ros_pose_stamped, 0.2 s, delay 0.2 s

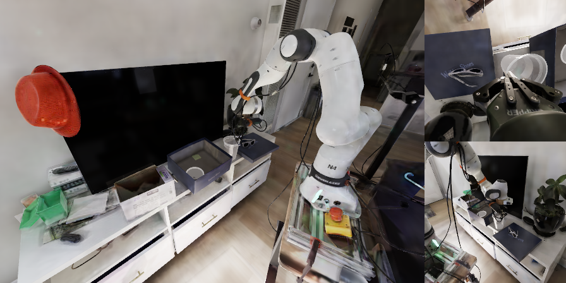R 489 -285 142, 5 8 -100, 48 87 9, 3. Camera 147 682 742, 42 -74 -53, -86 -51 3
pose: {position: {x: 0.4887, y: -0.2855, z: 0.1421}, orientation: {x: 0.248, y: 0.968, z: 0.044, w: 0.013}}
gripper: {position: 0.0028}

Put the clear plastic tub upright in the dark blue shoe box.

pose: {position: {x: 0.4885, y: -0.2853, z: 0.1960}, orientation: {x: 0.248, y: 0.968, z: 0.043, w: 0.013}}
gripper: {position: 0.0000}
